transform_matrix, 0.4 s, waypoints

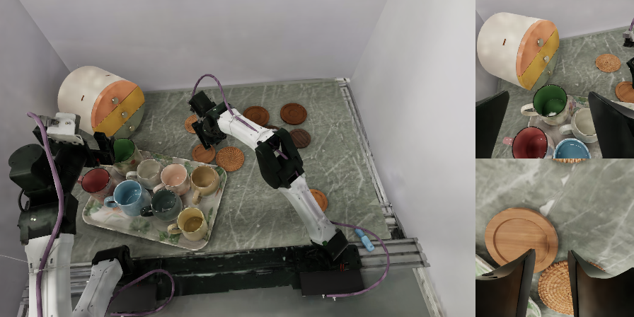R 439 39 37, 36 25 -90, 52 -86 -3, 37. L 282 315 342, 99 -8 -14, -10 -98 -14, 92. Camera -140 -40 909, 50 -2 -87, -7 -100 -2
right matrix: 0.778 0.515 0.359 0.439 0.450 -0.856 0.252 0.039 0.437 -0.035 -0.899 0.037; gripper: 0.037
left matrix: 0.124 -0.103 0.987 0.282 -0.155 -0.984 -0.083 0.315 0.980 -0.143 -0.137 0.342; gripper: 0.092

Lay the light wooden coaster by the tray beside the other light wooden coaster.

right matrix: 0.789 0.522 0.325 0.435 0.470 -0.853 0.228 0.037 0.396 -0.027 -0.918 -0.004; gripper: 0.036
left matrix: 0.122 -0.104 0.987 0.282 -0.155 -0.984 -0.084 0.314 0.980 -0.143 -0.136 0.342
